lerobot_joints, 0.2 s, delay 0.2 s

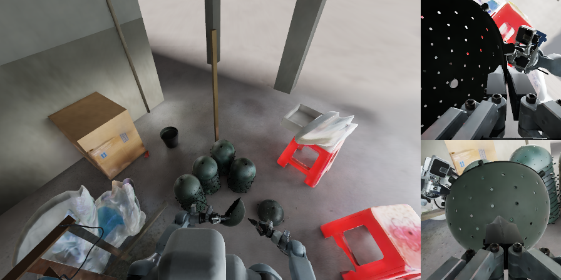R joints -88 48 35 83 47 14 -64, 365 -257 300, 57 81 -10, 78 -58 -23, 0. L joints 57 -74 -4 -79 -35 24 64, 365 -126 319, 3 -100 1, -75 -1 66, 5. Camera -42 -58 1530, 66 4 -75, 3 -100 -3
{"right_j1.pos": -88.0, "right_j2.pos": 47.6, "right_j3.pos": 34.7, "right_j4.pos": 83.5, "right_j5.pos": 47.0, "right_j6.pos": 13.9, "right_j7.pos": -63.9, "right_grip.pos": 0, "left_j1.pos": 56.8, "left_j2.pos": -74.0, "left_j3.pos": -3.7, "left_j4.pos": -78.9, "left_j5.pos": -35.0, "left_j6.pos": 23.8, "left_j7.pos": 64.0, "left_grip.pos": 5}

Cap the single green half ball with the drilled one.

{"right_j1.pos": -88.0, "right_j2.pos": 47.6, "right_j3.pos": 34.7, "right_j4.pos": 83.5, "right_j5.pos": 47.0, "right_j6.pos": 13.9, "right_j7.pos": -63.9, "right_grip.pos": 0, "left_j1.pos": 57.0, "left_j2.pos": -74.8, "left_j3.pos": -3.9, "left_j4.pos": -74.5, "left_j5.pos": -50.0, "left_j6.pos": 26.0, "left_j7.pos": 66.8, "left_grip.pos": 0}
